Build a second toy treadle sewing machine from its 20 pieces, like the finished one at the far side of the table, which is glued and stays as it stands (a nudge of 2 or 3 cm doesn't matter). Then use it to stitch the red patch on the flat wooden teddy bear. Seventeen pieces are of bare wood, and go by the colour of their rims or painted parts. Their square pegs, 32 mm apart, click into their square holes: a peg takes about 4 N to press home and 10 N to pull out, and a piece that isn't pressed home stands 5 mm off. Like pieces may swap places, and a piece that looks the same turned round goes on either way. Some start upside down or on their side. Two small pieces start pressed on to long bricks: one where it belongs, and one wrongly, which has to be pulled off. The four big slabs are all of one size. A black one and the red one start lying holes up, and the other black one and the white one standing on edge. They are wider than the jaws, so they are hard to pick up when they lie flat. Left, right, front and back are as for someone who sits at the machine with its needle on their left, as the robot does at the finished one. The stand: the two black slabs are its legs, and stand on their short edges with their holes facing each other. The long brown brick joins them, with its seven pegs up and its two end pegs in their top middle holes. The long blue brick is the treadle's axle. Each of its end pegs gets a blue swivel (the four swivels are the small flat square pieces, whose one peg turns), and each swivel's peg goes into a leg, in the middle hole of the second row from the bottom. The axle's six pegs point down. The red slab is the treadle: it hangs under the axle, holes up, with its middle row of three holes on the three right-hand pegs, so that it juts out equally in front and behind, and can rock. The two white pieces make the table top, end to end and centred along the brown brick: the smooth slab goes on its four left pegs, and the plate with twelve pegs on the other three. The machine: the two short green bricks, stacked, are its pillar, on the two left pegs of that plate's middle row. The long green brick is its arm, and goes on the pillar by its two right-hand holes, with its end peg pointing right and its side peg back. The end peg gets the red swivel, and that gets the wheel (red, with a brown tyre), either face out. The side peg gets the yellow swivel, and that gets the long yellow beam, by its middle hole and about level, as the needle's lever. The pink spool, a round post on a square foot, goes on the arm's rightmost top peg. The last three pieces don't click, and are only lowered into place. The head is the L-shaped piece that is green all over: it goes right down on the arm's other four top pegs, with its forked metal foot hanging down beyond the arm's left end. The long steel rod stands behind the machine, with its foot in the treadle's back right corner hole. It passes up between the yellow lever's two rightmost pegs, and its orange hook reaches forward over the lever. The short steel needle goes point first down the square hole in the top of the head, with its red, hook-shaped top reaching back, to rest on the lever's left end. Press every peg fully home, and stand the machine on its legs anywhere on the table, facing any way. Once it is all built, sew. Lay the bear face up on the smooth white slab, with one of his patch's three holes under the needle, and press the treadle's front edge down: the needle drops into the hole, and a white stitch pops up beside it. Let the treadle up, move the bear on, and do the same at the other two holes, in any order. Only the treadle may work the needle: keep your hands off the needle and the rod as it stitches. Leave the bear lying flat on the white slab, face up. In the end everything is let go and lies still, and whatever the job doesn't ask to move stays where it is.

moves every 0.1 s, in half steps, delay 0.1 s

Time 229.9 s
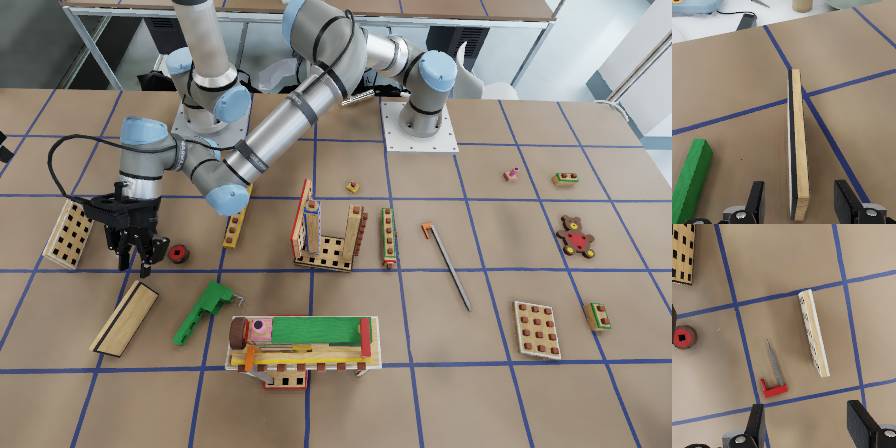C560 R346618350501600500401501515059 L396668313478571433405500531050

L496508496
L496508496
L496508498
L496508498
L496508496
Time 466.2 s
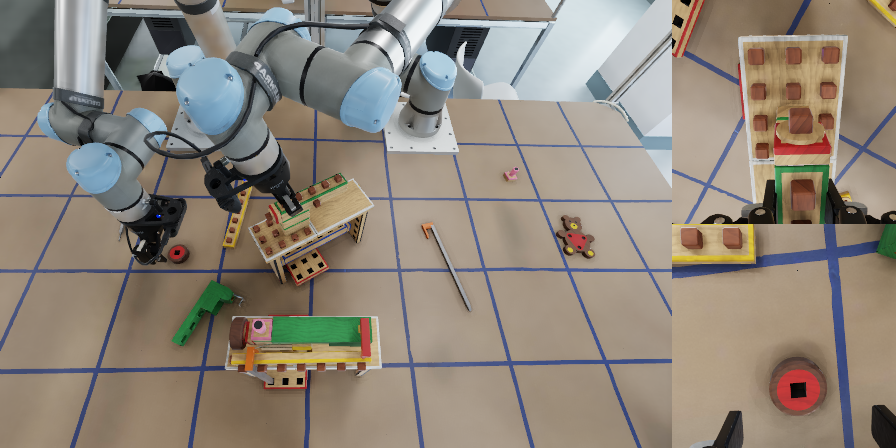C560 R403687338501600500493500400086 L485637340522597513448500586032

R502532502
R502532502
R502530502
R502528502
R502526502
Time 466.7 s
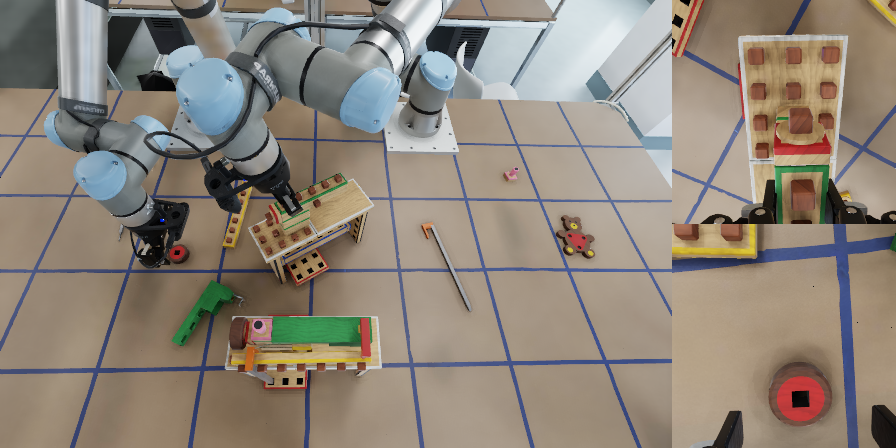C560 R403691338501600500495500400086 L485637340523597513448500586032

R502524502
R502524502
R500522502
R500520502
R500518502
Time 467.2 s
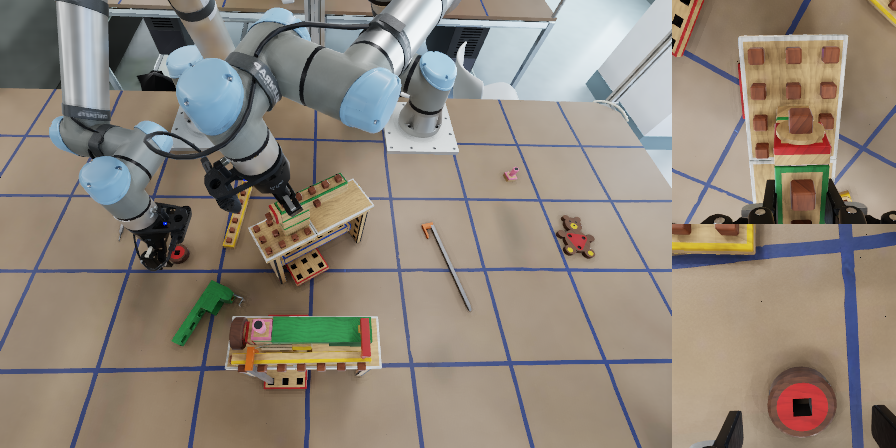C560 R403695338501600500495500400086 L485637340523596513448500586032

R500516502
R502514502
R502514502
R502512502
R500512502
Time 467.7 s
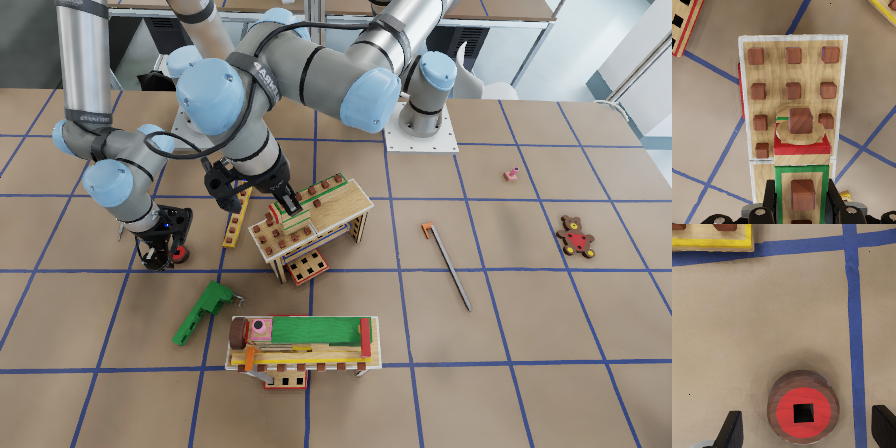C560 R403697338501600500495500400086 L485637340523596513448500586032

R500512502
R500510502
R500510502
R502510502
R502510502
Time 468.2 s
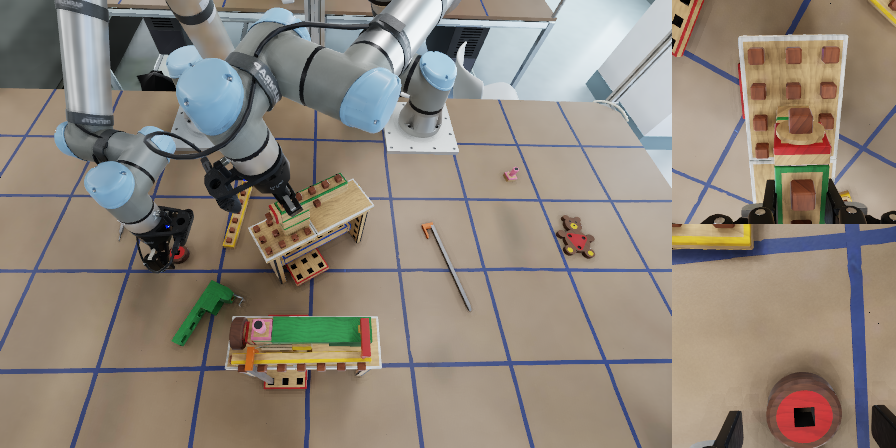C560 R403698338501600500495500400086 L485637340523596513448500586032

R502512502
R500512502
R500512502
R500510502
R500508502
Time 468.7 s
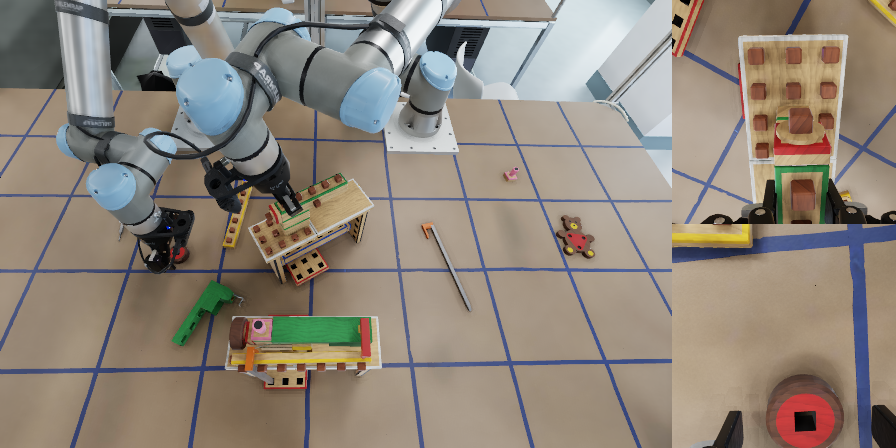C560 R403699338501600500495500400086 L485637340523596513448500586032

R502506502
R502504502500498500460
R502502502500498500460
R500502502500498500460
hold
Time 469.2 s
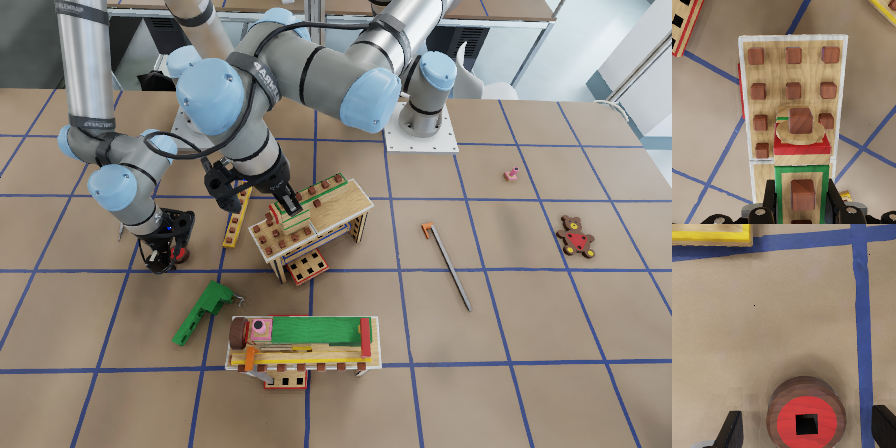C560 R403700338501600500496500400079 L485637340523596513448500586032

R500500500500500500460
R500500500500500500460
R500498500500500500460
R500498500500500500460
R500498500500500500460
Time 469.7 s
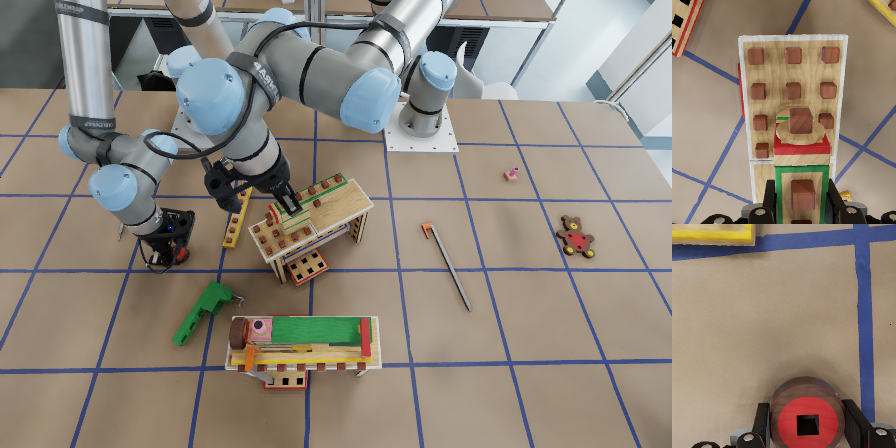C560 R403700338501600500496501400051 L485637340523596513448500586032

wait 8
R500482500
R500464500
R512432496
R522404492
R536392488502498488490
R548388488506494476490
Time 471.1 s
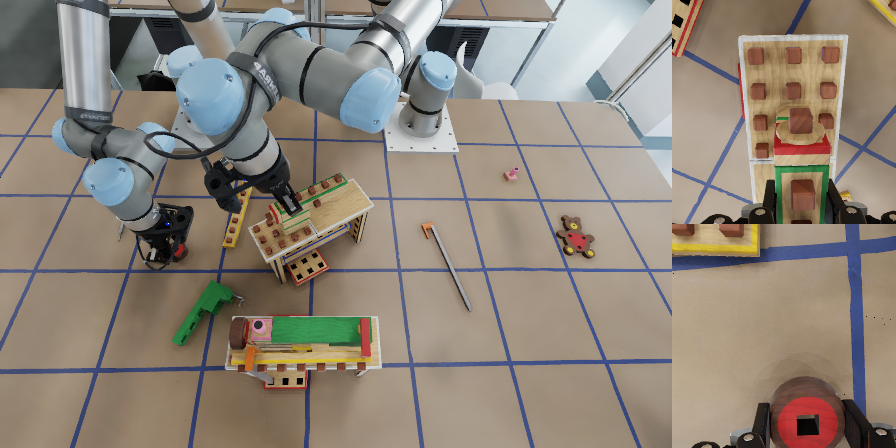C560 R404692338501600501497501400051 L485637340523596513448500586032

R556394486508490462490
R560402486512488452490
R564410486512486446490
R566414484514484444490
R570420484514484442490
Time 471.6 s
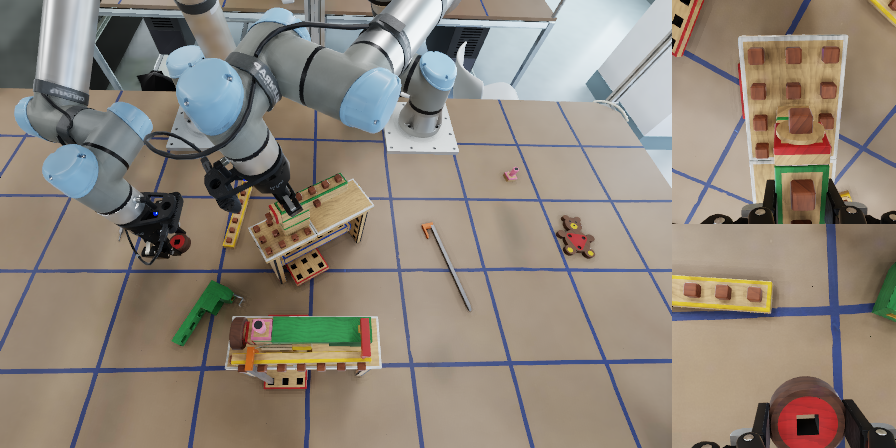C560 R412679336519598506503506400051 L485637340523596513448500586032

R572422484514484442490
R574428484514484440490
R576430482514484440490
R578432482516484440490
R578432480516484440490
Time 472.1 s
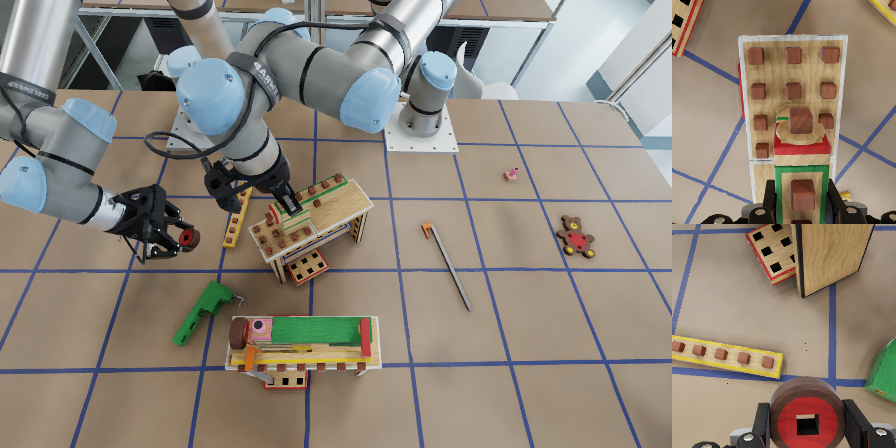C560 R425667334550585518516511402051 L485637340523596513448500586032

R580432480516484440490
R580434480516484440490
R580434480514484440490
R580434480514484442490
R580434480514484442490
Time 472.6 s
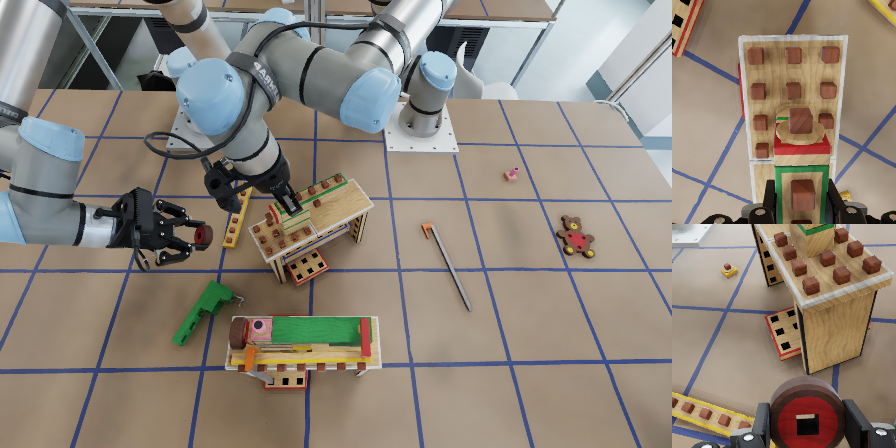C560 R437658331571564530528513405051 L485637340523596513448500586032

R580434480516484442490
R578434482516484440490
R578434482516484440490
R580436482516484440490
R580436482516484442490
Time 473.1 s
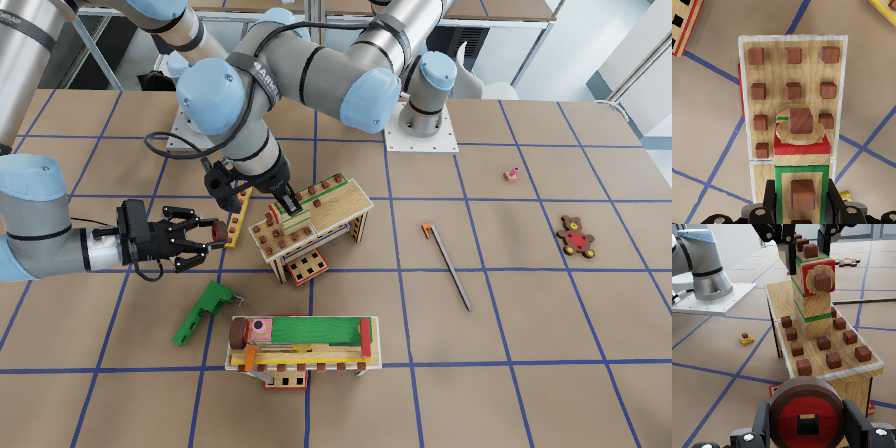C560 R449648329583537541541509409051 L485637340523596513448500586032

R580438484516484442490
R582438486516484442490
R568452492512488454490
R554464496510492466490
R540476500506496478490
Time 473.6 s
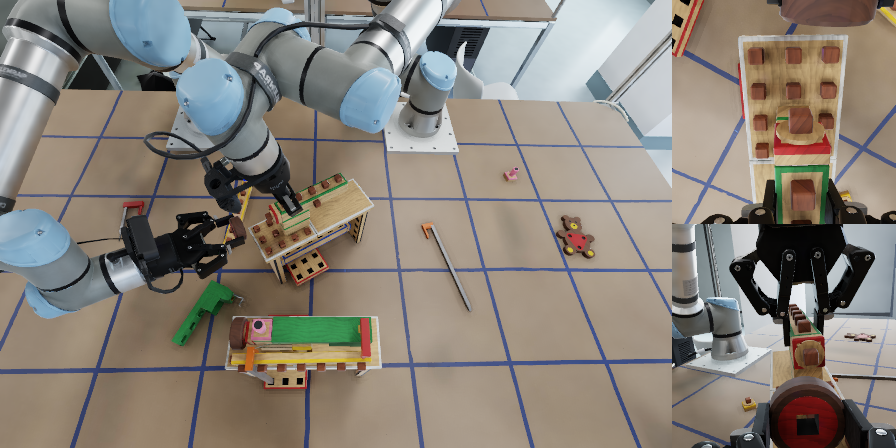C560 R459641327586511549549504413051 L485637340523596513448500586032

R530486502504498486490
R524490504502500492490
R520492504
R518494504502500496490
R516494504
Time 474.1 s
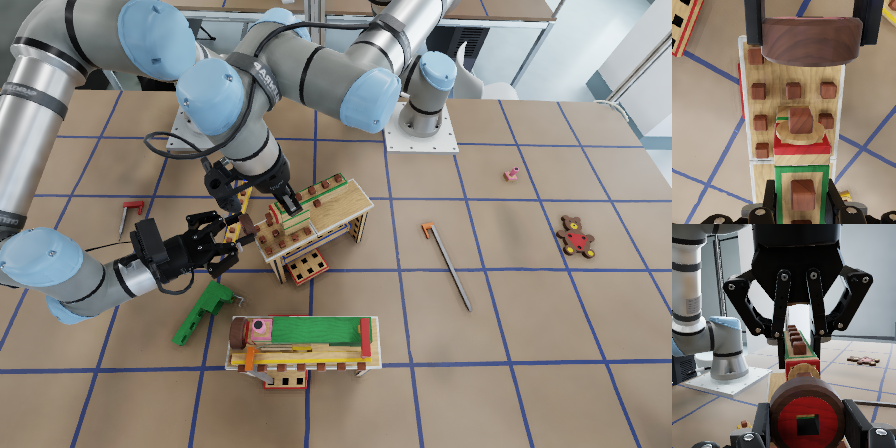C560 R464638328586503551551501414051 L485637340523596513448500586032

R514496504
R512496504502498496490
R512496502
R510496502
R510496502
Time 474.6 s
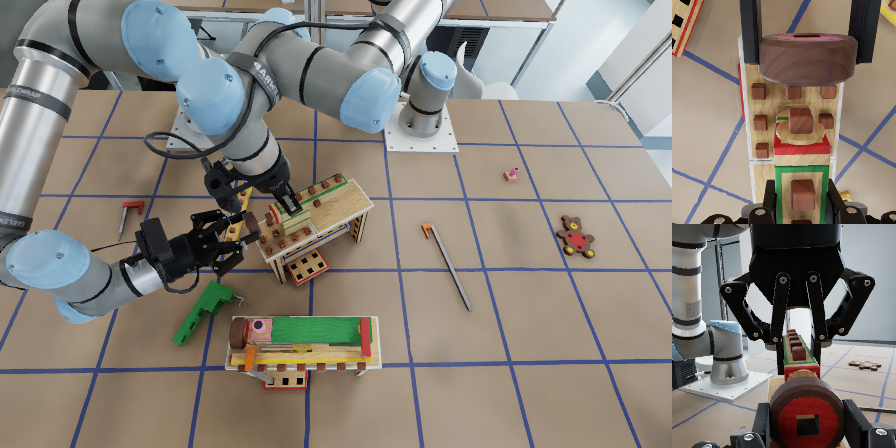C560 R466638329586501551551501414051 L485637340523596513448500586032

R508496502
R508496502
R508496502
R508496502500500498490
R508496502
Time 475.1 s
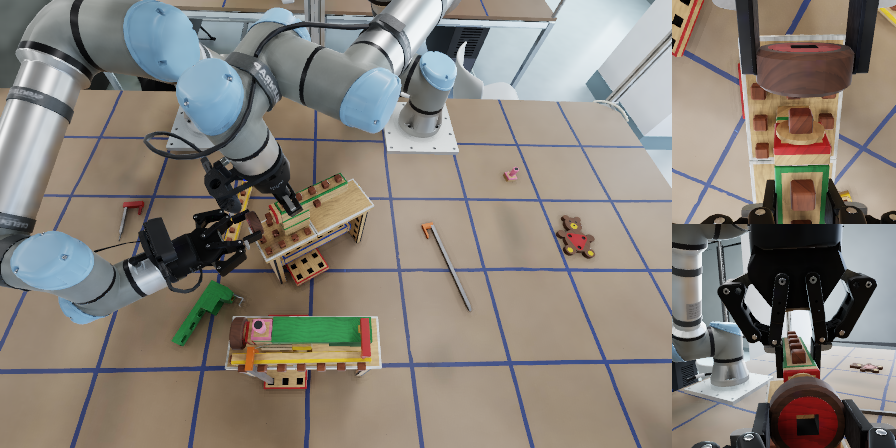C560 R467638329586501552552501414051 L485637340523596513448500586032

R508496502
R508496502
R508496502502500498490
R508496502
R506498500
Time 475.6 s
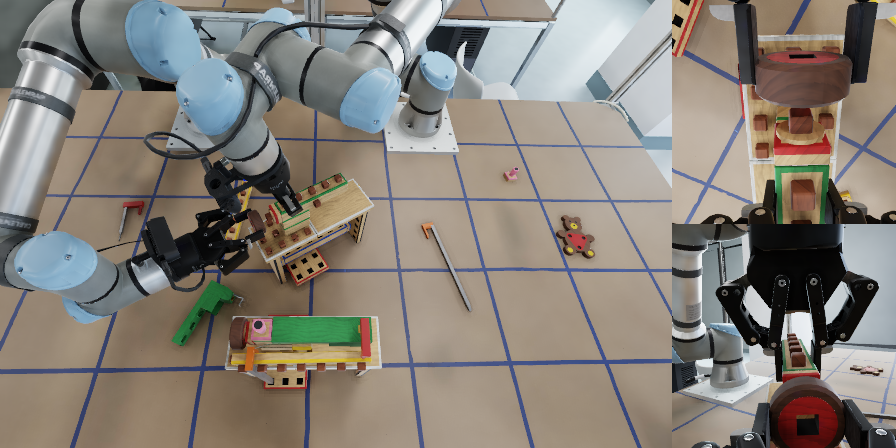C560 R468637329586500552552501414051 L485637340523596513448500586032

R504498500
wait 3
R502498500
R504498500
R504498502
R506498504
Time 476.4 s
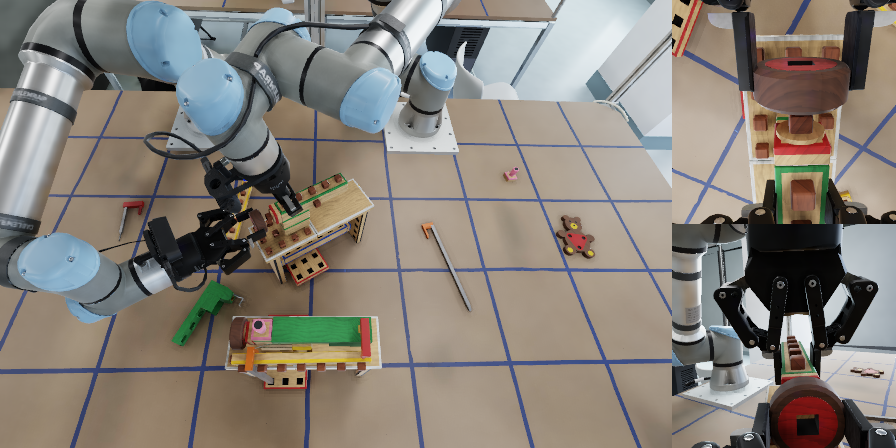C560 R469637330586499552552501414051 L485637340523596513448500586032

R506498504
R506498504
R504498504
R504498504
R504498504
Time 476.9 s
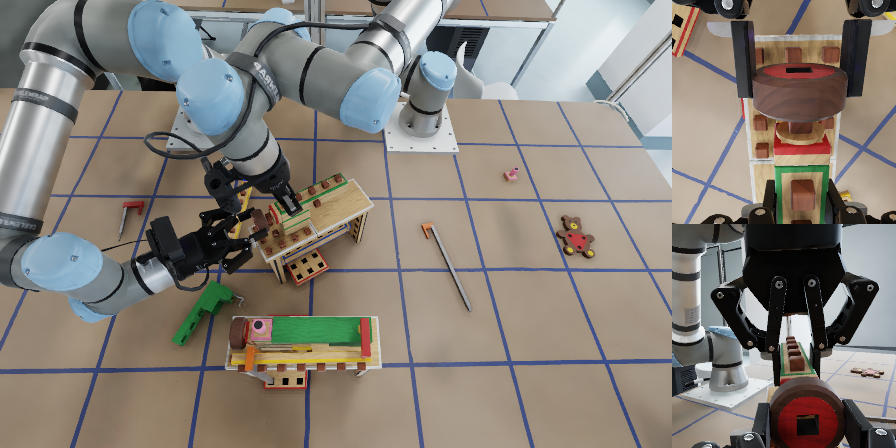C560 R470637330586499552552501414051 L485637340523596513448500586032

R502498502
R502500502
hold
R502500502
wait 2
R502500500
R504500502
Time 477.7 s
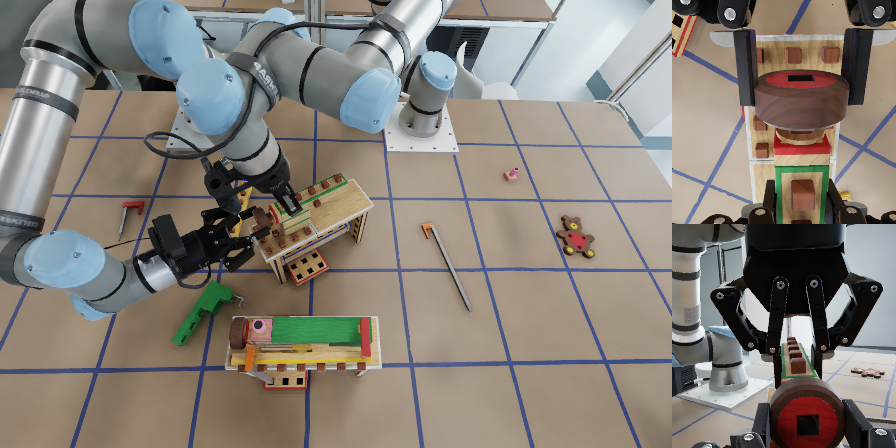C560 R471637331586499552552501414051 L485637340523596513448500586032

R504500502
R504500502
R500500500
R500500500
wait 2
R502500500
R502500502
hold
R504500502
R506500504
R506500504
R506500504
R506500504
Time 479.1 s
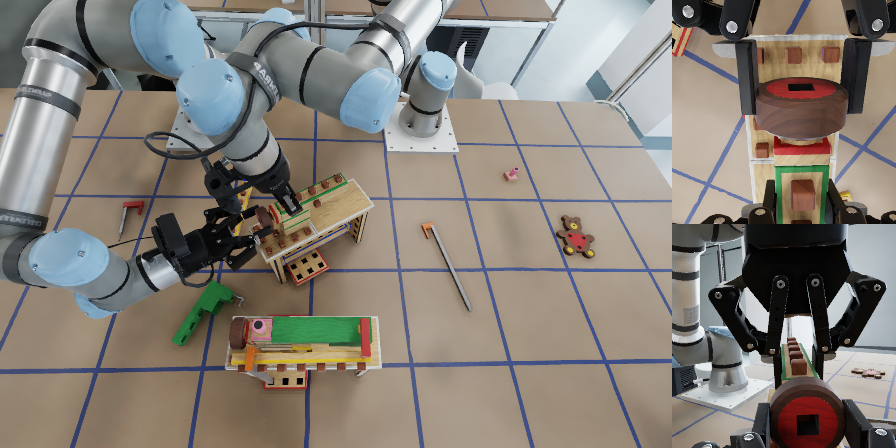C560 R472637331586499552552501414051 L485637340523596513448500586032

R504500502
R506500504
R506500504
R506500504
R504500502
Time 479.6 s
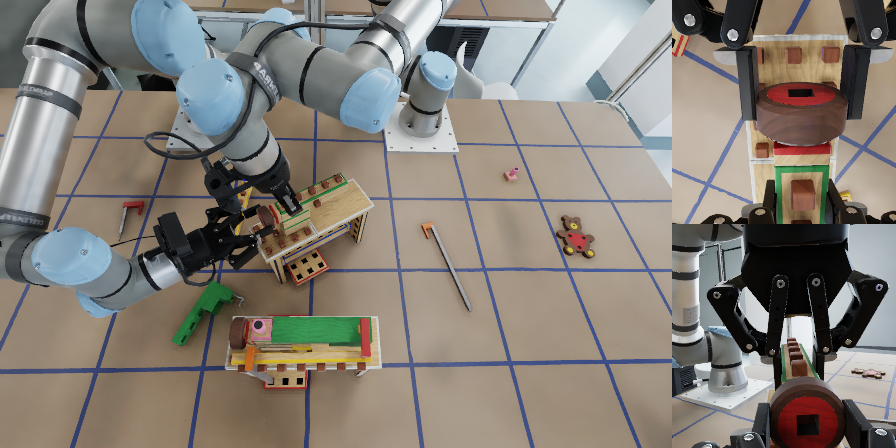C560 R473637332586499552552501414051 L485637340523596513448500586032

hold
hold
hold
R500500500500500500528 L500502500500500500527
R500500500500500500528 L500502500500500500527
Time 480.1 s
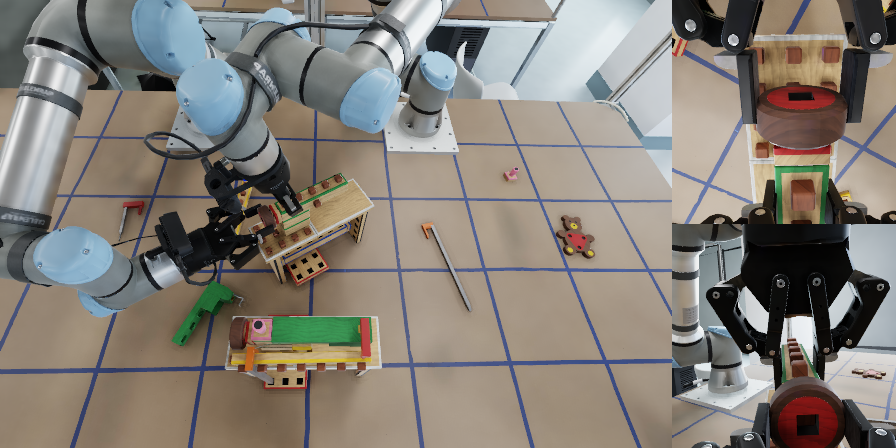C560 R473637332586499552552501414051 L485637340523596513448500586032

R500500500500500500528 L500502500500500500527
R500500500500500500528 L500502500500500500527
R500500500500500500528 L500500500500500500522
R500500500500500500514 L500500500500500500507
hold
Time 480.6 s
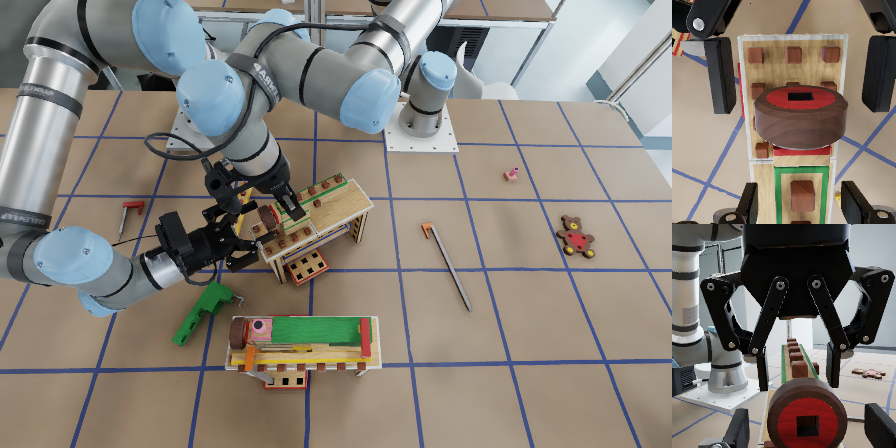C560 R473637332586499552552501414079 L485637340523596514448500586059

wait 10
R490500494 L498488498
R482500488 L494476496
R472500484 L492466494
R470502482 L492464496
R470502482 L490462496
R470502484502502502500 L490460496
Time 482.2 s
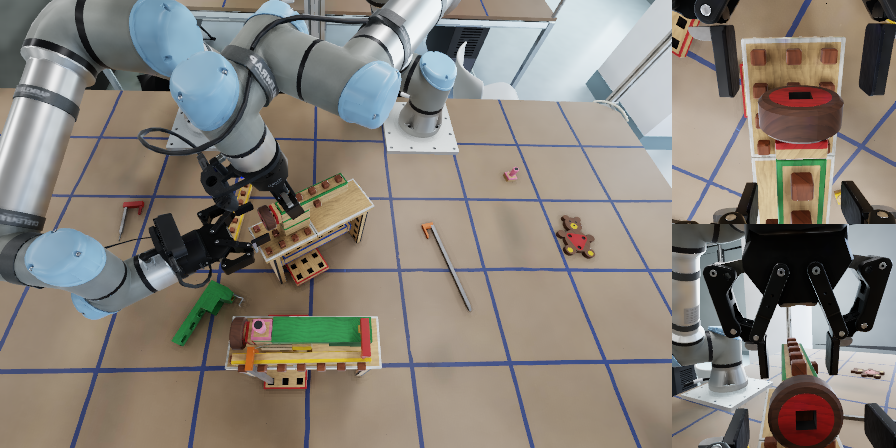C560 R470637330586500552552501414079 L484633339523596513448500586059

R470502484504504502500 L490456494
R470502484504504502500 L488454494
R470502484506504502500 L488452494
R470502484506504502500 L488452494
R472502486504504502500 L490458496
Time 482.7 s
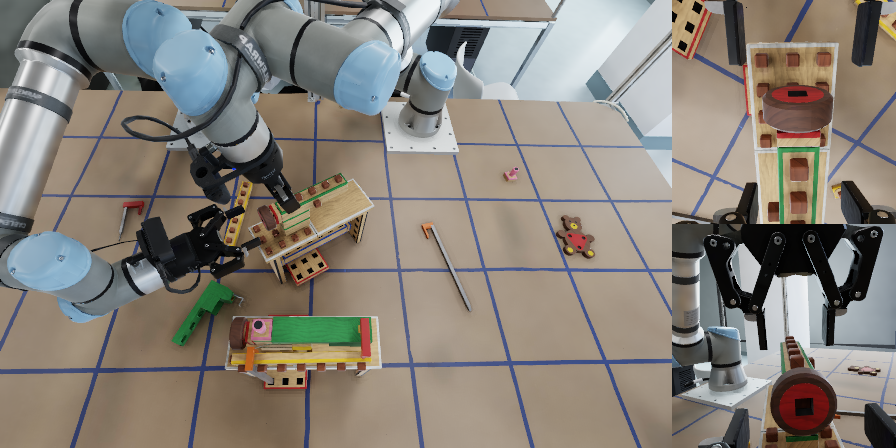C560 R466637328587499550550503414079 L482627338523596513448500586059

R476502488506508504500 L490458496500496500507
R480502490508510506500 L490456496500494500507
R484502492510512506500 L488454494500490500507
R486498494512514508500 L488452494500488500507
R488498494512514508500 L488452494500488500500
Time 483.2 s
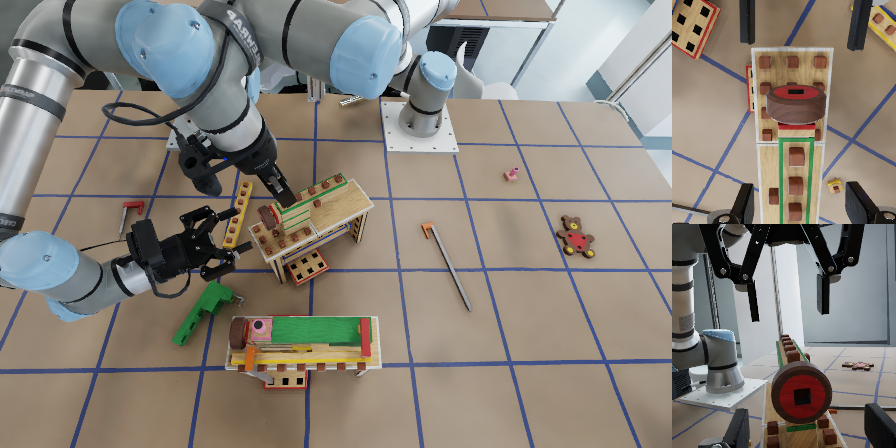C560 R463637327589500546546507412079 L481620338523596514446500584066

R488498494512514508500 L488452496500488500500
R490500496510514506500 L490458496500490500500
R488500496512516508500 L498462504500484500500
R488500496514518508500 L504464512500480500500
R486498494516520510500 L512466520500474500500
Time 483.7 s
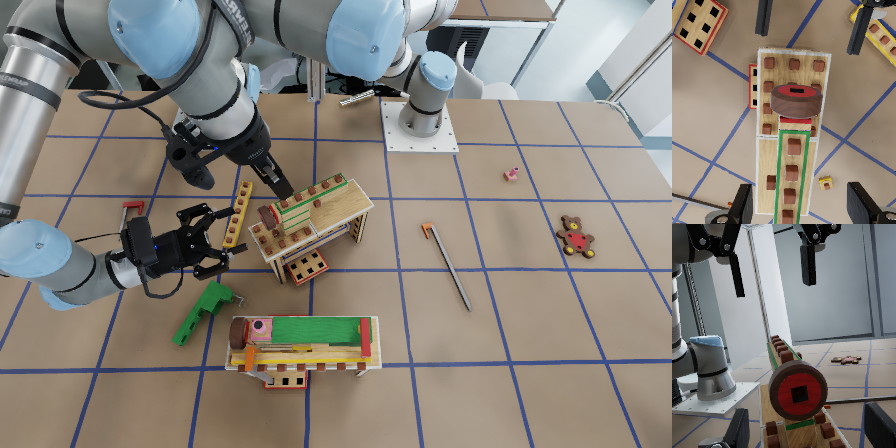C560 R462637326592500540540514409079 L480614337522596515441501581066

R484498494518520510500 L518466524500472500500
R486498494516518510500 L516468522500476500500
R486498496514516508500 L520476526500476500500
R486498496514516508500 L524490528500476500500
R486498496514516508500 L528500532500476500500
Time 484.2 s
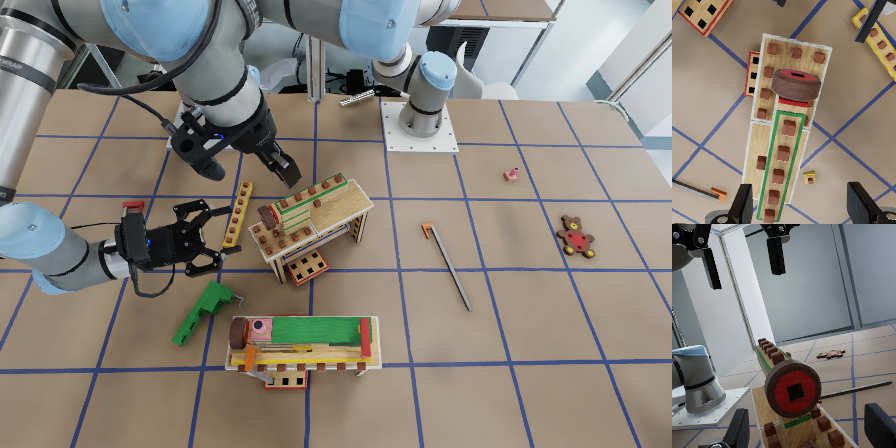C560 R460636325595502531530523408079 L482610340520596518431500573066

R486500496514518510500 L530506534500476502500
R486500496514518510500 L532510534500476502500
R488500496512516508500 L528510530500478502500
R488498496512516508500 L528510530498478500500
R488498496514516508500 L528512530498478500500
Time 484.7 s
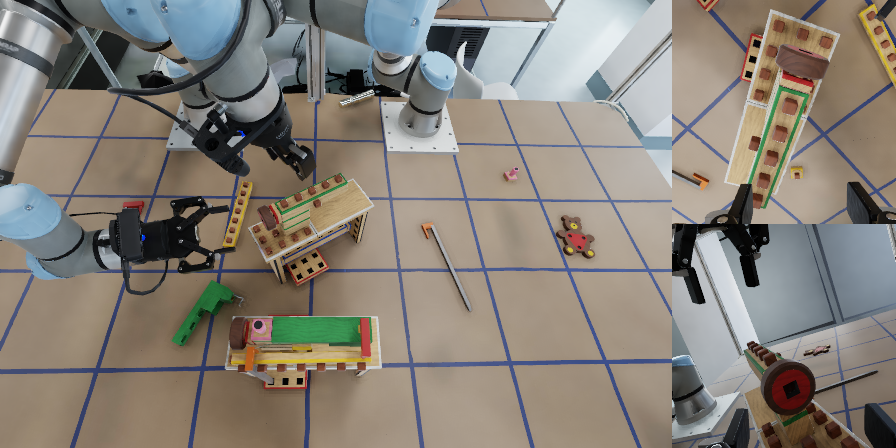C560 R458636325597505523520532407079 L486612345517596521422500563066

R486498496514516508500 L530514532498478500500
R486498496514516508500 L532516532500476500500
R486498496514518508500 L532516534500476500500
R488500496512516508500 L528514530500478500500
R488500496514516508500 L528514530500478500500
